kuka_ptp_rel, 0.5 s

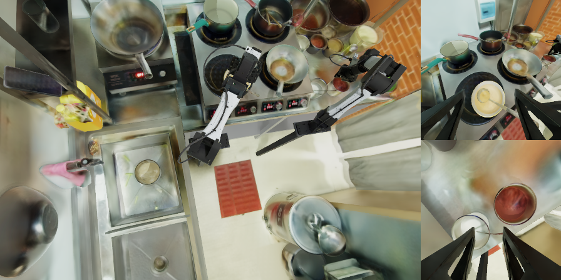R joints -45 107 63 -30 -5 -10, 280 -564 358, 26 -14 -95, -57 -82 -3, 47. L joints -36 57 55 -28 -2 0, 272 107 615, 71 -49 -50, -57 -82 -1, 83. Camera -212 437 1382, 21 -14 -97, -18 -98 10

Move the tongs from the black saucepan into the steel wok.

R: PTP_REL {A1 10.84, A2 -4.99, A3 -0.76, A4 -0.86, A5 1.31, A6 5.13}
R: GRIP(48.1)
L: PTP_REL {A1 0.25, A2 -0.22, A3 -0.33, A4 0.40, A5 0.55, A6 0.11}
L: GRIP(84.0)
